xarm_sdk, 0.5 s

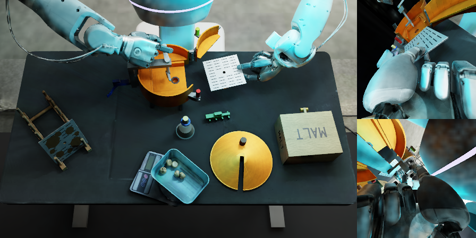R 257 -28 226, -51 50 -70, -74 -68 6, 31, tips -48 -77 199, -44 -116 200, -24 -78 97, -3 -79 92, 16 -86 82. L 269 231 94, -20 -97 -14, -11 16 -98, 2, tips -38 92 188, -39 101 188, -24 80 99, -4 81 93, 15 86 83. Camera 988 7 1223, -43 1 -91, 2 100 0
right.set_servo_cartesian([256.6, -27.6, 225.8, 175.3, 45.4, -50.8])
right.set_gripper_position(276)
right.move_thumb(-48.1, -76.7, 199.1)
right.move_index(-44.3, -116.5, 199.6)
right.move_middle(-24.4, -78.1, 97.4)
right.move_ring(-3.2, -79.2, 92.0)
right.move_little(15.8, -85.8, 81.6)
left.set_servo_cartesian([268.7, 231.3, 94.0, -98.2, -7.8, 169.3])
left.set_gripper_position(17)
left.move_thumb(-38.3, 91.7, 188.1)
left.move_index(-39.1, 101.4, 187.7)
left.move_middle(-23.9, 79.8, 98.6)
left.move_ring(-4.3, 80.8, 92.8)
left.move_little(14.6, 85.9, 82.6)

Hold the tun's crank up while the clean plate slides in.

right.set_servo_cartesian([251.0, -23.6, 209.9, 174.9, 45.2, -51.2])
right.set_gripper_position(59)
right.move_thumb(-42.7, -85.4, 195.8)
right.move_index(-41.0, -106.3, 196.1)
right.move_middle(-24.4, -78.2, 97.4)
left.set_servo_cartesian([268.9, 231.4, 93.9, -98.2, -7.8, 169.3])
left.set_gripper_position(0)
left.move_thumb(-38.4, 91.6, 188.2)
left.move_index(-39.3, 102.2, 188.2)
left.move_little(14.5, 85.9, 82.5)
